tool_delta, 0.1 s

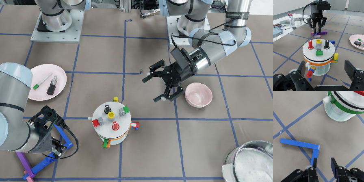R -227 696 177, 19 97 13, 80 -8 -60, 32. L 75 596 347, -82 41 -40, -45 -2 89, 82. Camera 801, 5 86 50, 100 -5 0

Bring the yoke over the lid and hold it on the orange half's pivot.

R466473525497504524499 L500500500500500500499
